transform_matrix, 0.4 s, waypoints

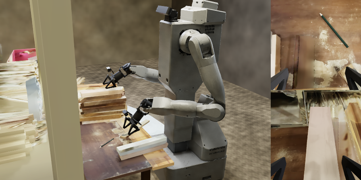R 500 -231 293, 84 -2 -54, -2 -100 1, 84. L 457 152 103, 65 1 -76, 2 -100 0, 88. Camera 946 1710 979, -31 -89 -34, -94 33 0
right matrix: 0.536 -0.015 0.844 0.500 -0.002 -1.000 -0.017 -0.231 0.844 0.007 -0.536 0.293; gripper: 0.084
left matrix: 0.758 0.024 0.652 0.457 0.020 -1.000 0.013 0.152 0.652 0.003 -0.758 0.103; gripper: 0.088

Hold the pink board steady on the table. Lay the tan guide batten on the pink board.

right matrix: 0.529 -0.033 0.848 0.498 -0.009 -0.999 -0.033 -0.245 0.849 0.010 -0.528 0.293; gripper: 0.085
left matrix: 0.764 0.015 0.645 0.447 0.015 -1.000 0.005 0.095 0.645 0.006 -0.764 0.087; gripper: 0.090
